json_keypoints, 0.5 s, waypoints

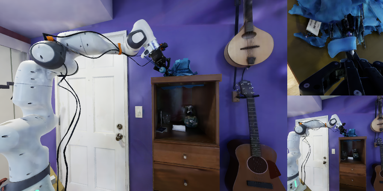R 550 -443 431, 50 -31 -81, -15 -95 27, 7. Camera -59 -650 289, 83 55 -1, 55 -83 -1
{"arm": {"points": [489.6, -406.0, 527.8, 552.3, -430.2, 427.5, 548.1, -456.1, 434.8]}}

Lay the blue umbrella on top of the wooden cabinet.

{"arm": {"points": [495.8, -419.6, 513.3, 555.0, -446.6, 412.0, 551.7, -465.7, 417.1]}}
